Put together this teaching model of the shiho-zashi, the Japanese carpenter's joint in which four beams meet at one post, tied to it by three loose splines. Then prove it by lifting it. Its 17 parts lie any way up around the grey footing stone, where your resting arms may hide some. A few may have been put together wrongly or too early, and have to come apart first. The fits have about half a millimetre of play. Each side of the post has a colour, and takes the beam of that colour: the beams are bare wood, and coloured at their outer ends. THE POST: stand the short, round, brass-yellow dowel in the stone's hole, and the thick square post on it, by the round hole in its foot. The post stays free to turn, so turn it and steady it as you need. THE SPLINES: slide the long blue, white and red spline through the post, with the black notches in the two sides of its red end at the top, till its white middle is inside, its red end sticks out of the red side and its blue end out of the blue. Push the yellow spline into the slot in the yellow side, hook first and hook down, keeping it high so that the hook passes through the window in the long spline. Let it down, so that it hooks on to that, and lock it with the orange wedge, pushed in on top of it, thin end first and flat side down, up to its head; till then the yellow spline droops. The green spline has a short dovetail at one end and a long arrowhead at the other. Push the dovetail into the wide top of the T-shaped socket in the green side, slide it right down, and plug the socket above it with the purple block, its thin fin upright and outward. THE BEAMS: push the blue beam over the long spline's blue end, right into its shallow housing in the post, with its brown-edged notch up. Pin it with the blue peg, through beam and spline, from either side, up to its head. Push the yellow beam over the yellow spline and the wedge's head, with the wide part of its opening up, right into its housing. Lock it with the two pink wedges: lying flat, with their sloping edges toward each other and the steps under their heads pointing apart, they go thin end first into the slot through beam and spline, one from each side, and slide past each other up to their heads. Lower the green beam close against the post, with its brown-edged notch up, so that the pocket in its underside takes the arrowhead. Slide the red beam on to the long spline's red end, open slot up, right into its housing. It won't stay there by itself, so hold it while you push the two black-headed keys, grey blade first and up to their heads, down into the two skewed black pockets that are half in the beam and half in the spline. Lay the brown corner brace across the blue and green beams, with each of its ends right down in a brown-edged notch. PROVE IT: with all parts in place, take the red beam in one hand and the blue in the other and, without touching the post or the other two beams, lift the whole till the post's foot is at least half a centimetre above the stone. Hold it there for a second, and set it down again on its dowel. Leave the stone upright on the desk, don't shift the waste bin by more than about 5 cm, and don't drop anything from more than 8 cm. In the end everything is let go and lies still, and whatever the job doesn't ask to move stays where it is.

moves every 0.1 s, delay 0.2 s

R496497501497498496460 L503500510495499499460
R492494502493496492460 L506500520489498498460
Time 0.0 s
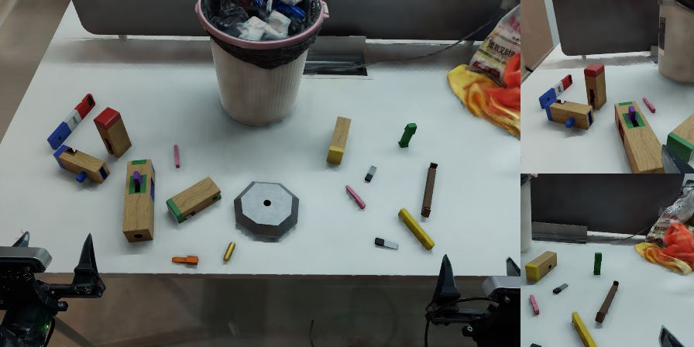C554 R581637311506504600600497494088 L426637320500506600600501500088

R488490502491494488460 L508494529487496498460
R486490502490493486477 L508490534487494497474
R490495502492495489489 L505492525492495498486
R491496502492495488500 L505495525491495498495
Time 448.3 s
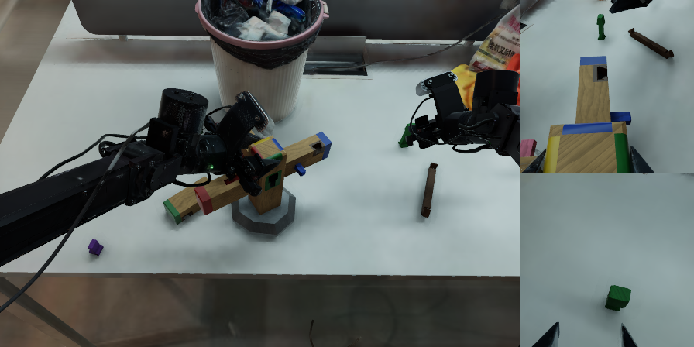C554 R584654392475572565593500536036 L506632357576548544550500413048

R506505507
R506505506
R505504506
R505505505501500500500
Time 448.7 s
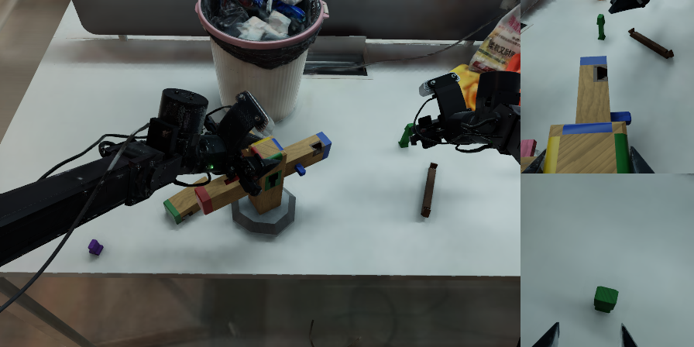C554 R587655394475571565593500536036 L506632357576548544550500413048

R505505505
R504504504
R502503503
R500500503
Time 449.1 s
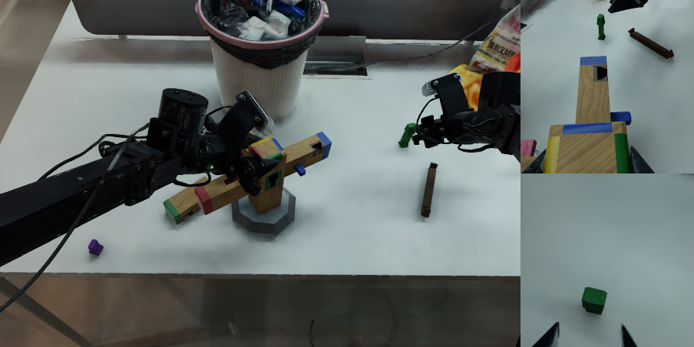C554 R589657395475571566593500536036 L506632357576548544550500413048

R499500503
R499501502
hold
hold
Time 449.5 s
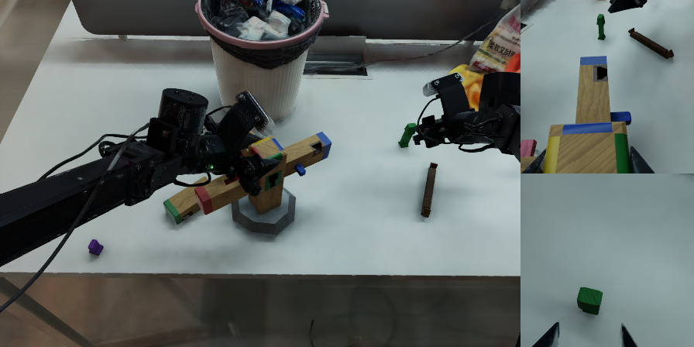C554 R589657395475571566593500535036 L506632357576548544550500413048

hold
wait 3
R497511505500505501500
R494519509500510501500
R495517508499509500500
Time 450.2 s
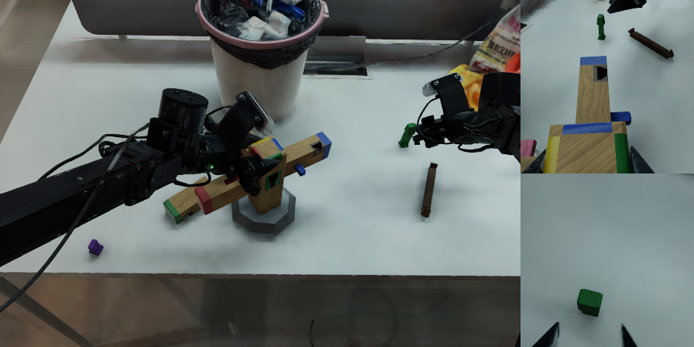C554 R589657396475570567593500535036 L506632357576548544550500413048

R497512508499509500500
R500510509500509500500
R501511509500509500500
R498509507500507500500
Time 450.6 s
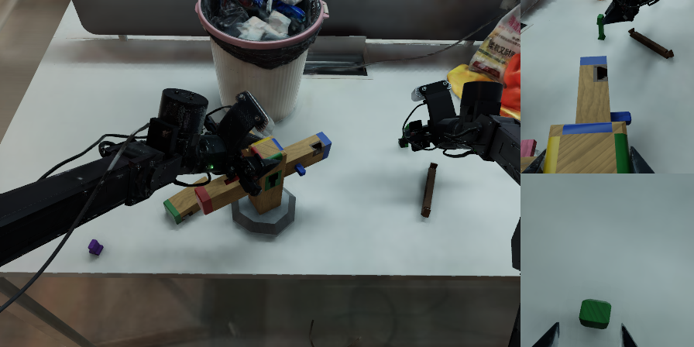C554 R587664398481571568596500527036 L506632357576548544550500413048

R499506505501506500500
R501505505501504500500
R501506505
R501506504
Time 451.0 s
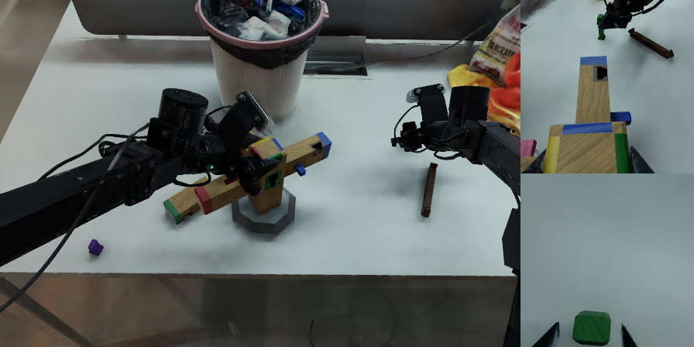C554 R586667401485571569598501521036 L506632357576548544550500413048

R501504505
R501501505
R501500504
R501498503
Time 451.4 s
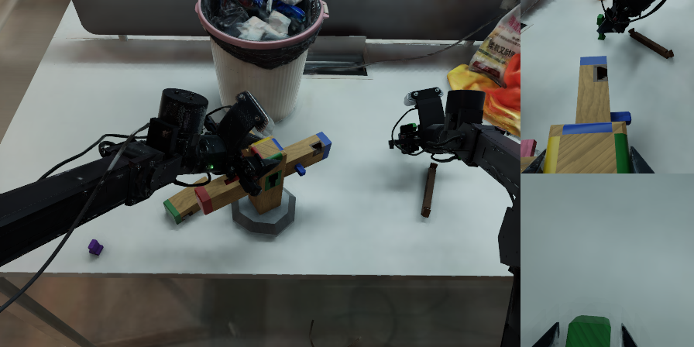C554 R586671401485571569598501520036 L506632357576548544550500413048

R501497503
R501497502
R501498502500502499471
R501498501500501499471
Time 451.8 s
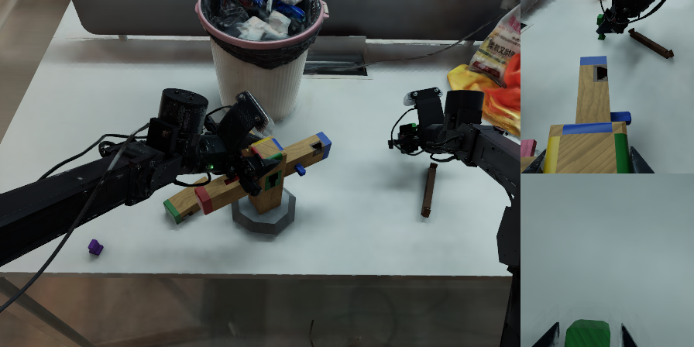C554 R586671402485571569598501520036 L506632357576548544550500413048

R501499500500501500483
R501501499500501500490
R501500499500501500490
R500500500500500500490
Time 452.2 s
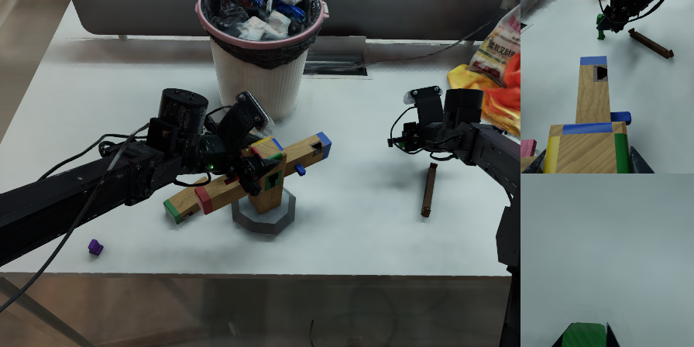C554 R586670402486571569598500519018 L506632357576548544550500413048

hold
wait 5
R497487496501499499490 L500500500500503500490
R495474493503497498490 L500500500500506500490
R487473482508494496490 L500501500500510501490
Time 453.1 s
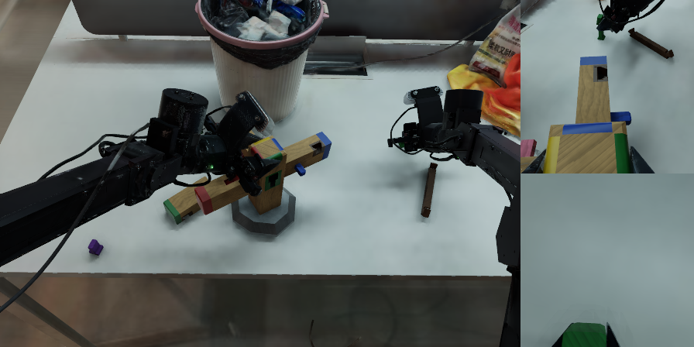C554 R586670402487571569598500518018 L506632357576548544550500413048

R482479475513491494490 L501501499500511501490
R482488479512491494490 L501502499500510501490
R484489480512491494490 L500502499500508501490
R484487475514491494490 L500502499500508501490
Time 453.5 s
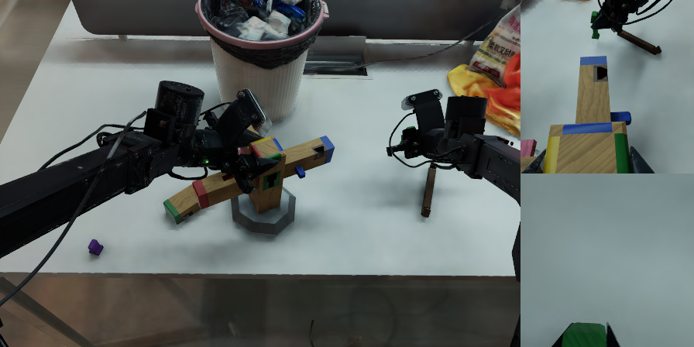C554 R581665394485567573597494525018 L506632358580548535540500408048

R484488474514491494490 L500502499500508502490
R483488474514490494490 L500502500500506502490
R483489473514490494490 L500503500501505501490
R483490472514490494490 L500503500501504501490
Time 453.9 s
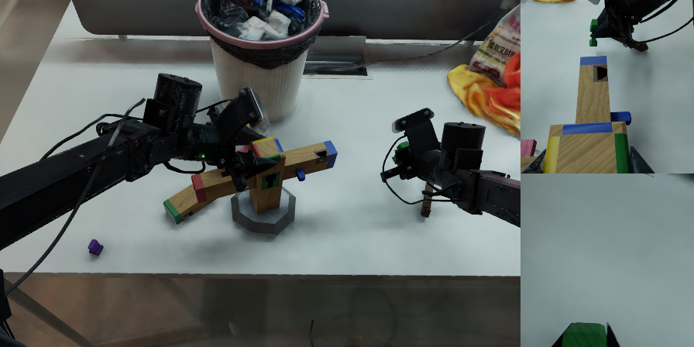C554 R576663383483559579593483533018 L506632357583548527531500405048

R483489471514490494490 L500502500501503501490
R483489470514490493490 L500502500
R484489472514490494490 L500502500
R483490471514490494490 L500502501
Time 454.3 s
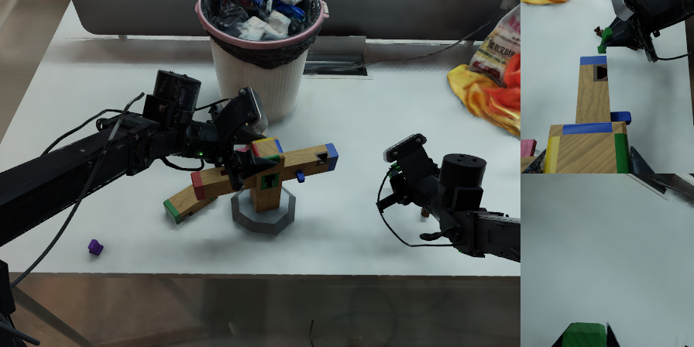C554 R570662370478550584587471540018 L506632357585548524527500404048

R483489470515490493490 L500502501
R484489474513490494490 L500502501
R484488474514490494490 L500502501
R482488471515489493490 L500502501
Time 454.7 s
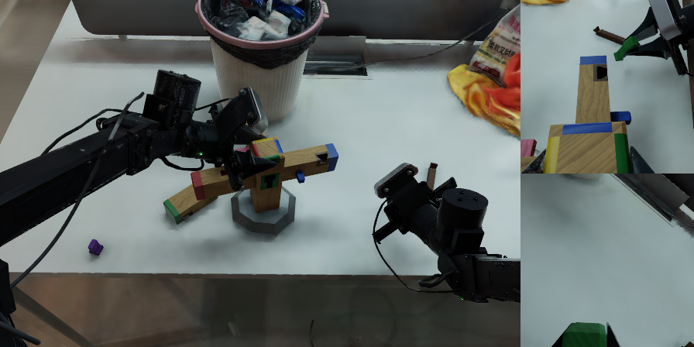C554 R564661358473541587579458545018 L506632357585548523527500404048

R484489477512490494490 L500502501
R484487479514490493490 L500502501
R481486475516489492490 L500502501
R476486474517486491490 L500502501
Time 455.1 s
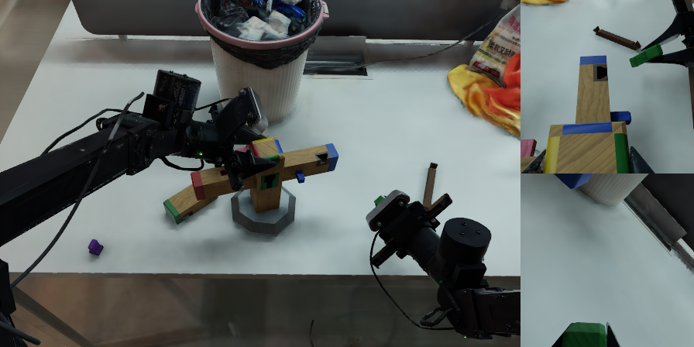C554 R558659349465531588569445547018 L506632357585548523526500404048

R476483478518486491490 L500502501
R476483482518486491490 L500502501
R475483485518486491490 L500502501
R473485489517486491490 L500502501
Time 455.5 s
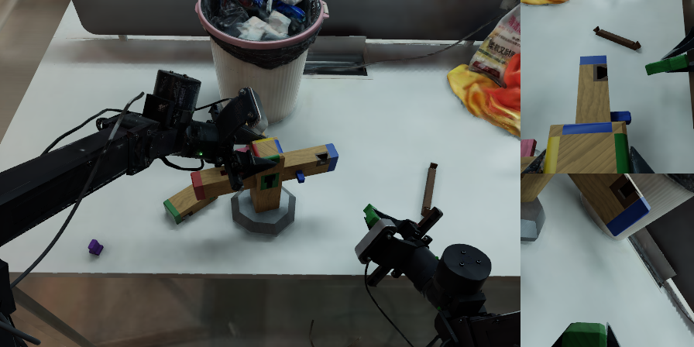C554 R550655340455520587555430545018 L506632357585548523526500404048

R472487491517486491490 L500502501
R471488495517486491490 L500502501
R470487497517486491490 L499502501
R468488499517486491490 L499502501
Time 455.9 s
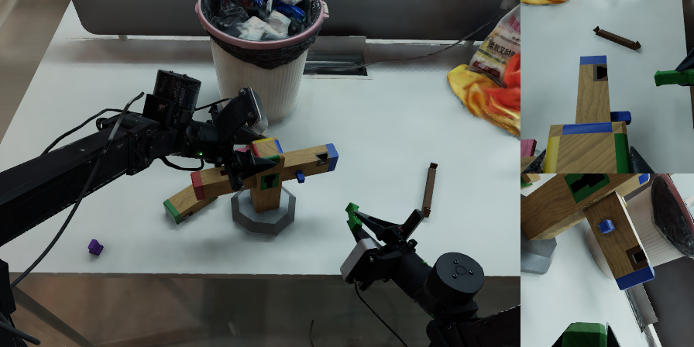C554 R541651337442510581538416538018 L506632357585548523526500404048

R467491499517486490490 L500502501
R465492500516486490490 L500502501
R464493500516486491490 L500502501
R465495499515486491490 L500502501
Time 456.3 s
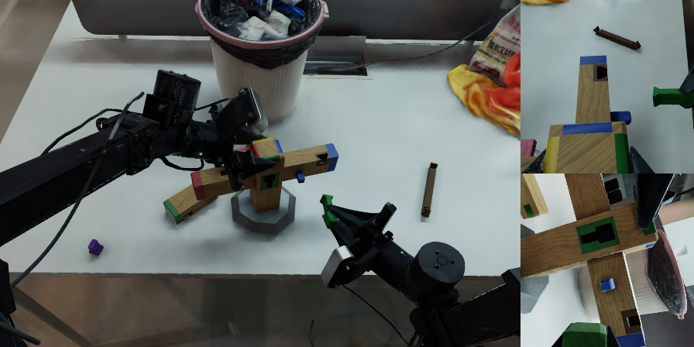C554 R529647338429503571522406526018 L506632357585548523526500404048

R469498497514488492490 L500502501
R477498497510491494490 L500502501
R481499497508492495490 L500502501
R483499497507493495490 L500502501
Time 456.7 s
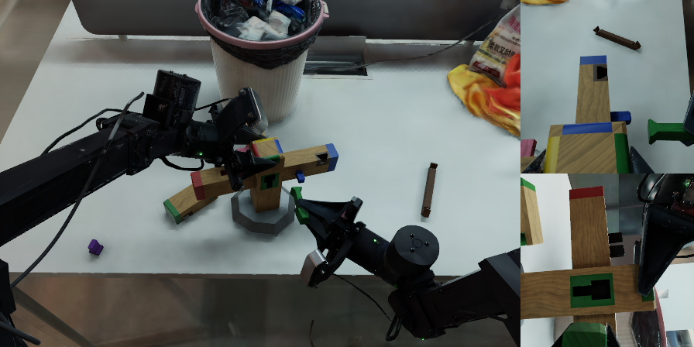C554 R517644338419500559508401511018 L506632357585548523526500404048

R484500496506494496490 L500502501
R487501497505495497490 L500502501
R493501498503497498490 L499502501
R495502501502498498490 L499502501
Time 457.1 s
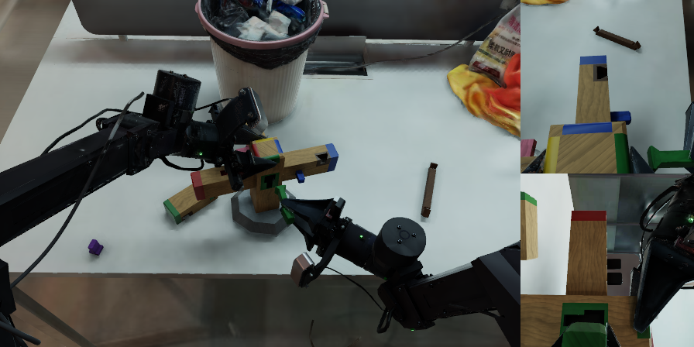C554 R511643338415500553503400503018 L506632357585548523526500404048

R495501503 L500502501
R495501505 L500502501
R495502505501498500490 L500502501
R495502505 L500502501
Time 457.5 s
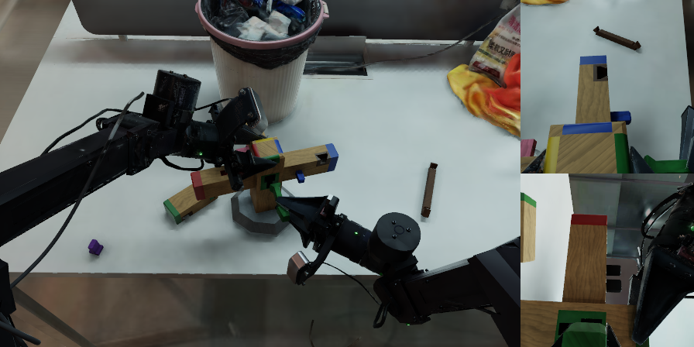C554 R509643339414500551501400501018 L506632357585548523526500404048

R497501503 L500502501
L500502501
L500502501
L500502501
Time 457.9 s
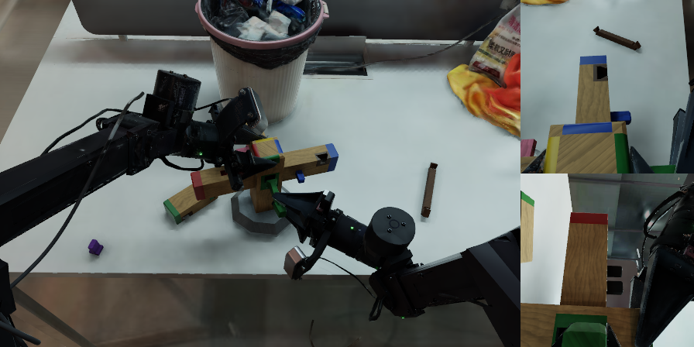C554 R508643341414499551501400500019 L506632357585548523526500404048

L500502501
L500502501
L499502501
L499502501
L500502501
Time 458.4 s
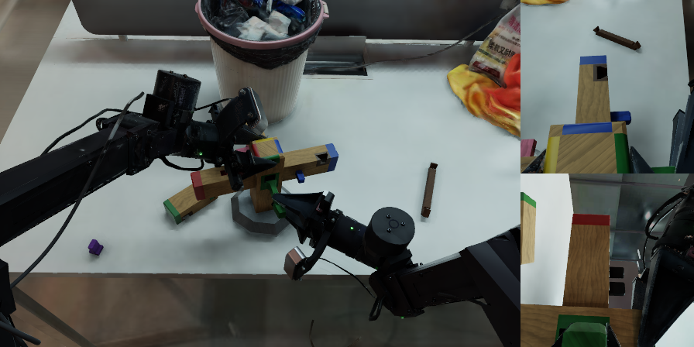C554 R508644341413500550500400500019 L506632357585548523526500404048

L500502501
L500502501
L500502501
L500502501
R500499502 L500502501
R499499504502500500490 L499502501
R499500503 L499502501
L500502501
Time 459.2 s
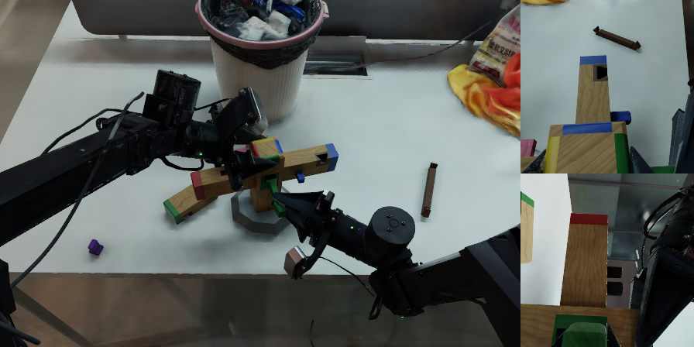C554 R508643341413499550501400499019 L506632357585548523526500404048

L500502501
L500502501
L500502501
L500502501
L500502501
L500502501
L500502501
L500502501
L499502501
L499502502
L500502501
R500499501 L500502501
R499499503499499500490 L500502501
R499500504 L500502501
R499502504 L500502501
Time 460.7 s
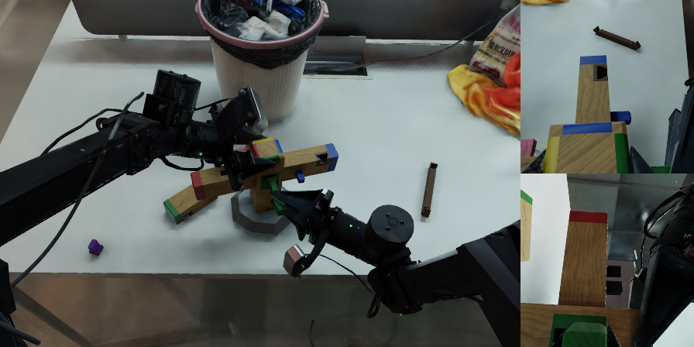C554 R508643342413498550501400498019 L506632357585548523526500404048

R499503504 L500502501
R499503504 L500502501
R500503504 L500502502
R501503505 L499502502
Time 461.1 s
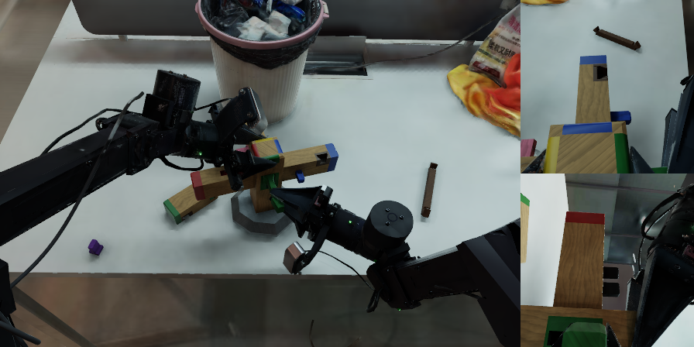C554 R507643343412498548501400498019 L506632357585548523526500404048

R501502505 L499502502
R501502505498503500490 L500502501
R501502505498503500490 L500502501
R501502505498503500490 L499502501
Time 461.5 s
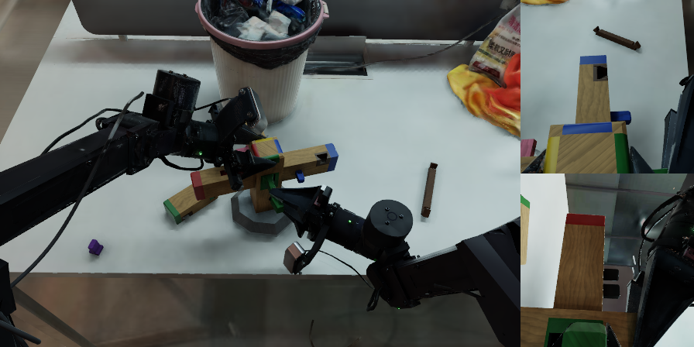C554 R507643343412498547501400498019 L506632357585548523526500404048

R501502504498503500490 L499502502
R502502504 L500502502
R502502504 L500502501
R502502504 L500502501
R502502504 L500502501
R502502504 L500502501
R502502504 L500502501
R502502501499501499490 L500502501
R502501498 L500502501
R502502498 L500502501
R503502497 L500502501
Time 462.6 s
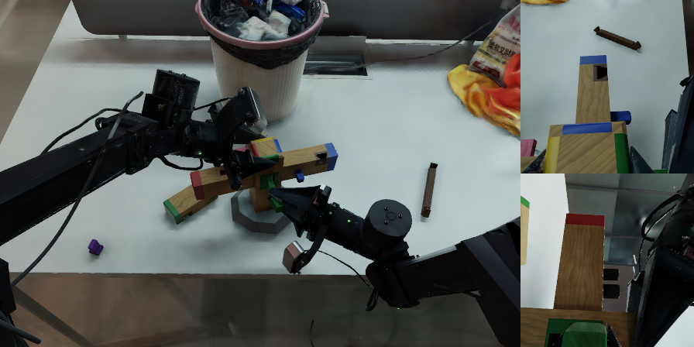C554 R506643343412498547501400498019 L506632357585548523527500404048

R503501496 L500502501
R502499495 L500502501
R501498495 L500502501
R500497495 L500502501
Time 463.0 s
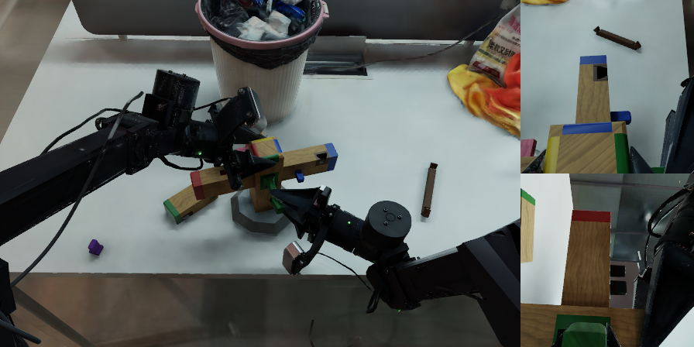C554 R507644343413500550500400501019 L506632357585548523526500404048

R500496494502498500490 L500502501
R500496494502498500490 L500502501
R499496495502498500490 L500502501
R498498496502497500490 L500502501
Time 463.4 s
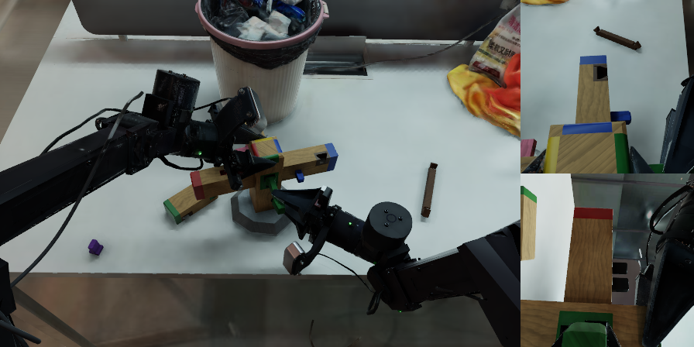C554 R508644343414501551500400501019 L506632357585548523526500404048

R499498496 L500502501
R499498497 L500502501
L500502501
L500502501
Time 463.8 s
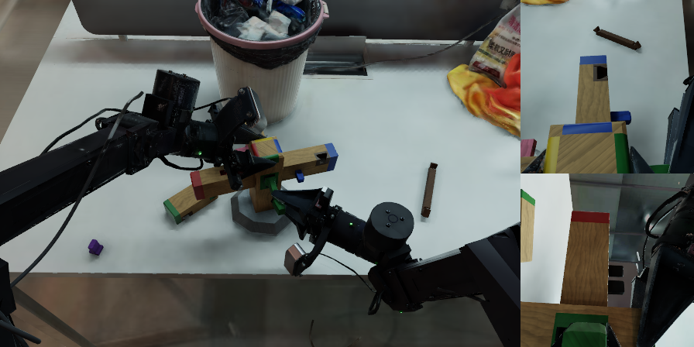C554 R508644342413500549500400499019 L506632357585548523526500404048

L500502501
L500502501
L500502501
L500502501
L500502501
L500502501
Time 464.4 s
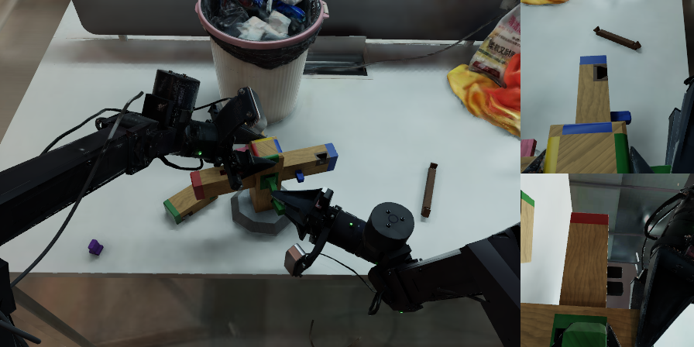C554 R508643342413500549500400499019 L506632357585548523526500404048

L500502501
L500502501
L499502501
L500502501
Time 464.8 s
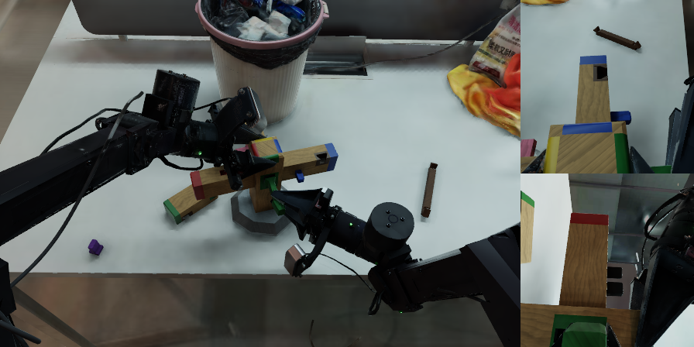C554 R507643342413500549500400499019 L506632357585548523526500404048

L500502501
L499502501
R500500502 L500502501
R500501503500501501490 L500502501
